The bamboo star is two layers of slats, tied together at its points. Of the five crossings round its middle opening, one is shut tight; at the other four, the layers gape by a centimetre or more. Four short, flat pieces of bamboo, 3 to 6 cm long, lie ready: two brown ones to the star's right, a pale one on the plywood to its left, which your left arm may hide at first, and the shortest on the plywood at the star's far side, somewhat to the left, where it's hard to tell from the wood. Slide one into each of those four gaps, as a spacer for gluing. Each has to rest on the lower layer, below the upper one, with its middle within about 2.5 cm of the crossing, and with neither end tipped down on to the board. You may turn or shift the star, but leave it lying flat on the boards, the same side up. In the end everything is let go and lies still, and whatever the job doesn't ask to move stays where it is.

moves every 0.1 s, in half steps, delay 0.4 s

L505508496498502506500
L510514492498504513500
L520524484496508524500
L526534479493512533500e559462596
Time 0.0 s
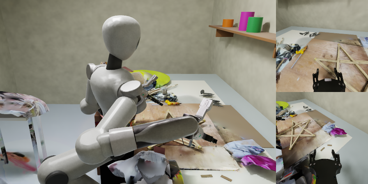C521 R576635466550558564578501438070e465609414 L541664634576558529535501406069e419653601

L532536480494514542467
L531542485495516552467e601398645
L531530489495518559478e624374636
L527518499496518562494e641352618
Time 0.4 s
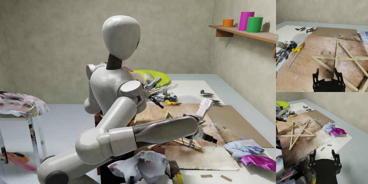C521 R576635466550558564578501438070e465609414 L542668632570567525532501405069e425653604

L527508506498516558500e639350588
L527502513501512550500e630352556
L535502513503510535500e609372523
L534512496501510527500
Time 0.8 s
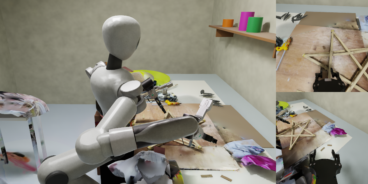C521 R576635466550558564578501438070e465609414 L549677622547588509518500402037e443637628

L530520491500510526500
L530524486500510526500e610386452
L526514500504506519500
L523506508507504512500
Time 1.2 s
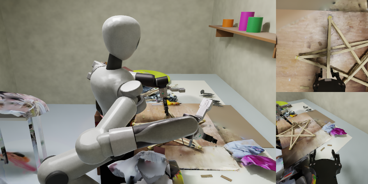C521 R576635466550558564578501438070e465609414 L553681621516599502509501400037e468611637

L511504505503502507500
L505498508
L501498506
hold
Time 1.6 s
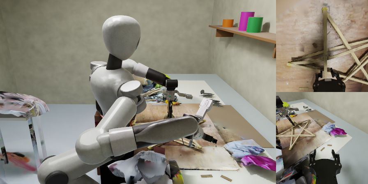C521 R576635466550558564578501438070e465609414 L558686617500600498504498400037e486593630

hold
hold
hold
L502512501
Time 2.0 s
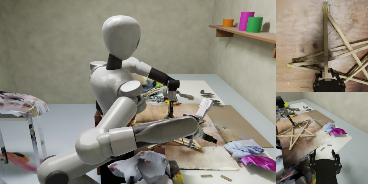C521 R576635466550558564578501438070e465609414 L559687617498600500503500400037e490591626

L502526501
L499534497
L501532498e511500486
L504518498498500499487e509490489
L501502506503500499487
L503498502501500498492
hold
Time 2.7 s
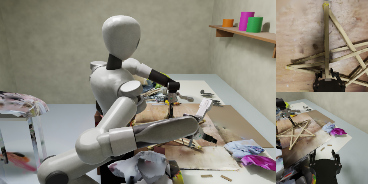C521 R576635466550558564578501438070e465609414 L559692618498600500503500400037e490593625

hold
hold
hold
L500500500500500500482
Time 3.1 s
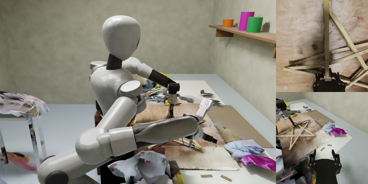C521 R576635466550558564578501438070e465609414 L559693618498600500503500400025e492592624

L500500500500500500481
L500500500500500500489
L500500500500500500491
L500500500500500500491
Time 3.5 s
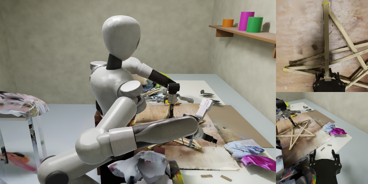C521 R576635466550558564578501438070e465609414 L559693618498600500502500400021e492592624

L500500500500500500492
L500492500
L500482500
L500484500
L500494500
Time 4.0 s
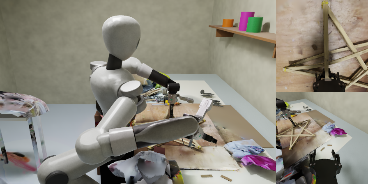C521 R576635466550558564578501438070e465609414 L559693618498600500502500400015e492592624

hold
Le504490498
L502498497500504500490
L508496495501510498490e507494493
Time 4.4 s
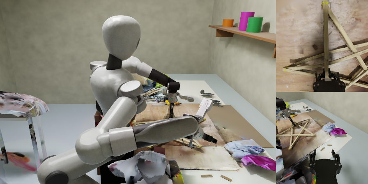C521 R576635466550558564578501438070e465609414 L559691618499600500502500400015e491590624

L511498490500520500490
L513498487499528502490
L518498480499534502490
L520498477499542502490e530478462
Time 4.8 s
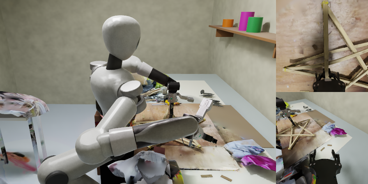C521 R576635466550558564578501438070e465609414 L559691618498600500501500400015e492590624

L524496475500548500490e531476456
L528494480503550499490
L523496472502550501490
L522498469503550499490
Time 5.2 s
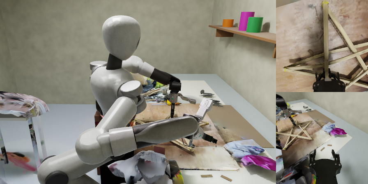C521 R576635466550558564578501438070e465609414 L563691615498600500477499403015e495589620

L522498466503550499490e511510479
L518498464502550501490e508516484
L516502450494548501490
L513502454499550502490
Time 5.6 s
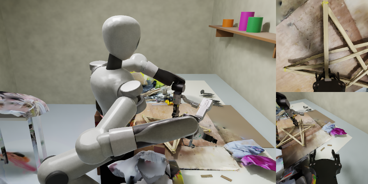C521 R576635466550558564578501438070e465609414 L568690609499600500443500418015e501586612

L510500459502550501490
L510498456502552501490e506512487
L505498456502552501490e502516494
L500502445496548502490
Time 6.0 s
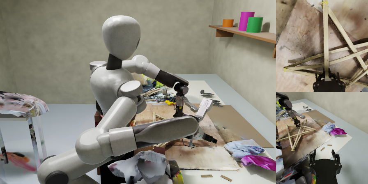C521 R576635466550558564578501438070e465609414 L572690601500600501417500445015e503587607

L497502453499550502490
L497500453501552503490
L495500456501550503490
L492500457502550501490e501508496
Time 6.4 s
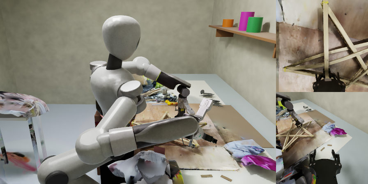C521 R576635466550558564578501438070e465609414 L574690593501600502403501476015e504589604

L490500460502552501490e499508502
L485502454498550503490
L484502463502550501490
L485502464502550501490
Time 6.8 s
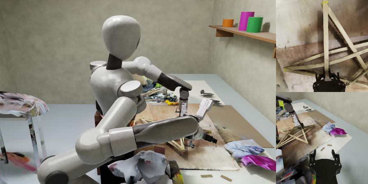C521 R576635466550558564578501438070e465609414 L574690583501600501401501513015e506588600

L486502474502544501490e501504498
L486502477502540501490e498508503
L483504479501534503490
L485504486502530501490
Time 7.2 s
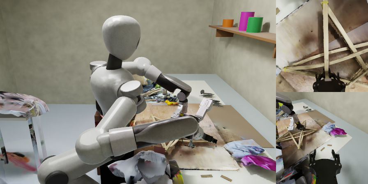C521 R576635466550558564578501438070e465609414 L572690573502600500415501553015e506588600

L491504492502522501490
L492504495502518501490
L494510498502512501490e497520505
L494516501503506502490e497528505
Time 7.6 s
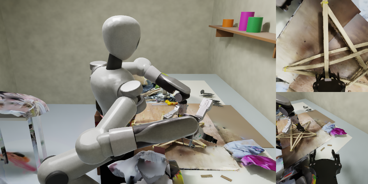C521 R576635466550558564578501438070e465609414 L570690568502600500434501575015e506589600

L494514501501500503518
L496506502502500501518
L498502503502500501514
L497502505
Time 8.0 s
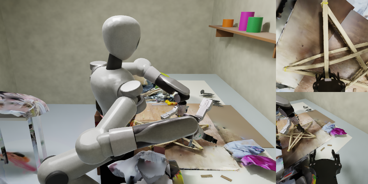C521 R576635466550558564578501438070e465609414 L569691567502600501443501582015e506590600

L497502505
L497502505
L498502503
hold
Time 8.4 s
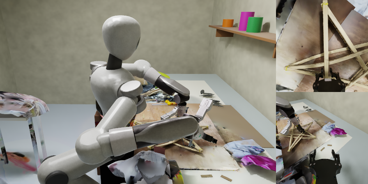C521 R576635466550558564578501438070e465609414 L569692566502600501443501582031e506592600

hold
hold
hold
L500484500
L500466500
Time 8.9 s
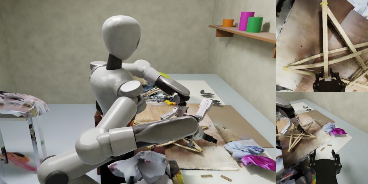C521 R576635466550558564578501438070e465609414 L569693567502600501443500582031e506591600

L487458523496492499500
L474460547492484502500
L453476586490472505500
L438490606486464507500
L432498618485462509500
L434498617486462507500
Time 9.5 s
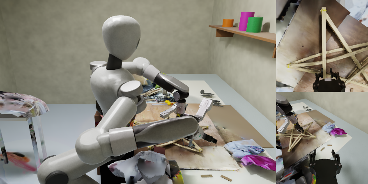C521 R576635466550558564578501438070e465609414 L566687569500600499440501580031e503588605

L432498616484460506500
L430498614484460506500
L432500616486462507500
L431502613486466507500
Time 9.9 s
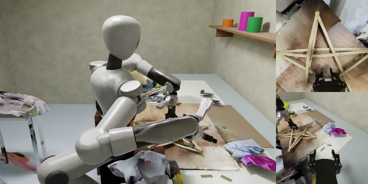C521 R576635466550558564578501438070e465609414 L555685587496599490425504566031e493585622

L438504603488470507500
L444508593491474506500
L448512583492478505500
L448514583492480505500
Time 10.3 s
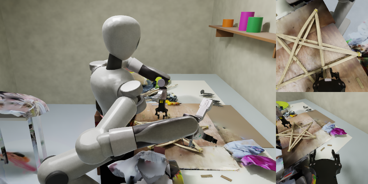C521 R576635466550558564578501438070e465609414 L541685610495597477409505542031e476584638

L448516583492482505500
L450518584493482503500
L449518582495482504500
L448518580495482504500
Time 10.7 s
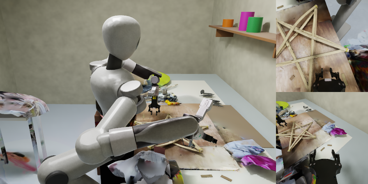C521 R576635466550558564578501438070e465609414 L528686631496595468403504523031e462586644

L452518574495484504500
L455518569495486504500e503514499
L468512549496490502500e507510497
L477510535501494503500
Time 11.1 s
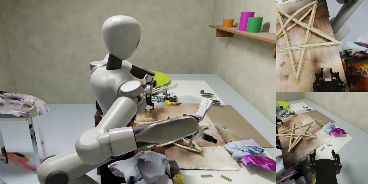C521 R576635466550558564578501438070e465609414 L518690647498593463401502511031e457589646

L490504515
L497502505
hold
hold
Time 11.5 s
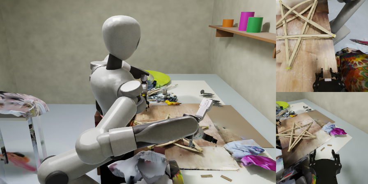C521 R576635466550558564578501438070e465609414 L510692659500591460400501502031e456592646

hold
L501516496
L502532494
L500538493
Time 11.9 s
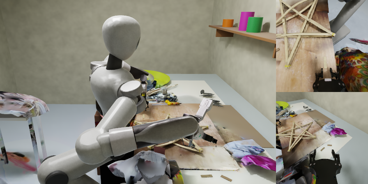C521 R576635466550558564578501438070e465609414 L510693661500592460400500501031e456593646

L500538493
L499532494
L498524496
L499512502
L497510501
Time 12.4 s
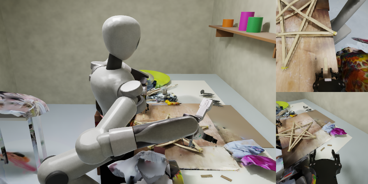C521 R576635466550558564578501438070e465609414 L510698659500591459400500501031e458596645

L500500500500500500500
L500500500
L500492500
L500492500
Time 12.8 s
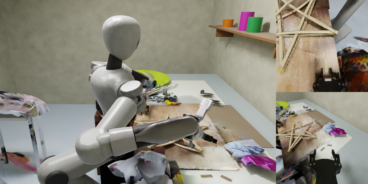C521 R576635466550558564578501438070e465609414 L510701659500591459400501502031e460598645

L499494504
L498498503
hold
hold
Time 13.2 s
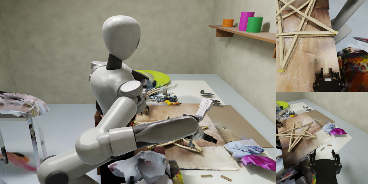C521 R576635466550558564578501438070e465609414 L511701658500591459400501502031e459598645

L499502502
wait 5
L500504500
L500506500
L500502500
hold
hold
hold
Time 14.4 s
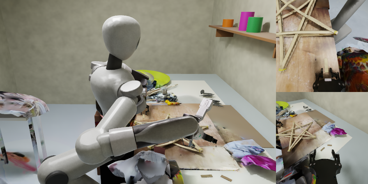C521 R576635466550558564578501438070e465609414 L510701659500591459400501502031e459598645

L501502498
L501504498
hold
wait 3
L500504500500500500488
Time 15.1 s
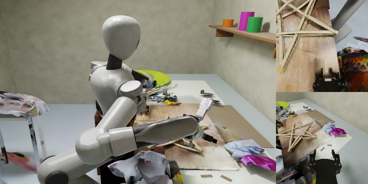C521 R576635466550558564578501438070e465609414 L510701659500591459400501502031e459598645

L500506500500500500488
L500506500500500500481
L498504499500500500487
L497502498499500502493
L496502499499500502495
L496502499499500502495
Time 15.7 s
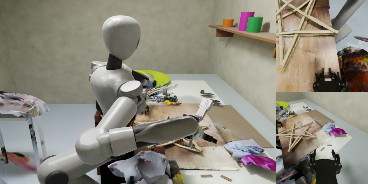C521 R576635466550558564578501438070e465609414 L511701659501591459400501502019e460598644

L496502499500500500495
L503488492500498500504
L508476484
L535462461497490501500
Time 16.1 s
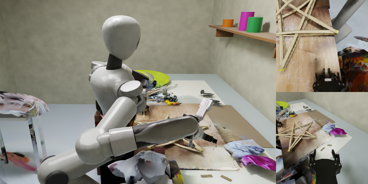C521 R576635466550558564578501438070e465609414 L511702659501591459400501502015e460599644

L555458441497482501500
L569464428497478498500
L570472426495474497500
L559490436494480498500
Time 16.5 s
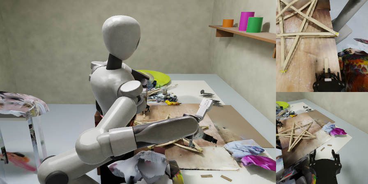C521 R576635466550558564578501438070e465609414 L512699656501591459400500500015e459596645

L552504443496486499500
L548514445497488501500
L543514445497492501500
L533510457498494499500
